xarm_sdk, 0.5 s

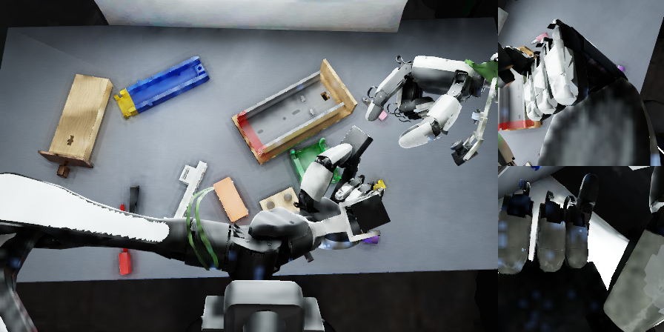R 410 -204 251, -47 87 11, -75 -47 46, 56, tips 38 111 70, 39 32 79, 25 72 4, 39 72 -9, 54 69 -26. L 365 -138 248, 99 -2 -14, -12 -60 -79, 18, tips 31 -91 68, 31 -49 68, 17 -69 6, 32 -69 -7, 46 -70 -20. Camera 155 8 867, 29 2 -96, 0 -100 -2
right.set_servo_cartesian([410.1, -203.7, 251.3, 76.2, 61.8, -163.6])
right.set_gripper_position(472)
right.move_thumb(37.7, 111.3, 70.4)
right.move_index(39.2, 31.9, 79.3)
right.move_middle(25.0, 72.3, 4.1)
right.move_ring(39.5, 72.3, -8.6)
right.move_little(54.5, 68.8, -25.6)
left.set_servo_cartesian([365.0, -137.5, 247.9, -99.8, -36.3, -85.4])
left.set_gripper_position(158)
left.move_thumb(30.9, -90.8, 67.6)
left.move_index(30.9, -48.7, 67.6)
left.move_middle(17.4, -68.8, 5.9)
left.move_ring(31.6, -69.0, -7.4)
left.move_little(45.9, -69.7, -20.4)

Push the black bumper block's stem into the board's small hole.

right.set_servo_cartesian([401.5, -185.7, 255.5, 73.4, 59.7, -165.5])
right.set_gripper_position(441)
left.set_servo_cartesian([364.5, -137.9, 248.9, -99.4, -36.3, -85.6])
left.set_gripper_position(0)
